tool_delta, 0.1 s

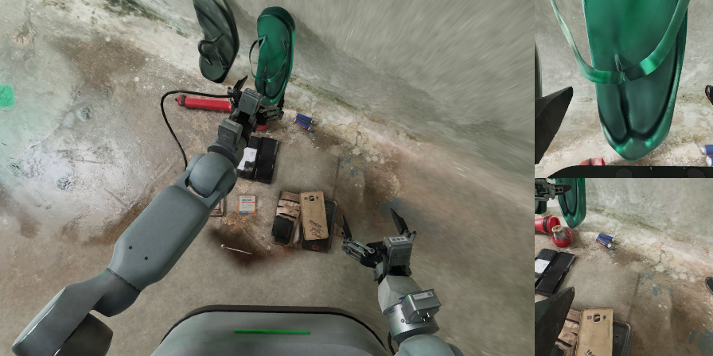R 199 672 -2, -12 58 80, 99 2 14, 101. L -18 756 318, 37 41 83, 91 4 -42, 101. Camera 908, -2 99 11, 100 2 0

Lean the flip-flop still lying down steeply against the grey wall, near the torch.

L509500468500500500501
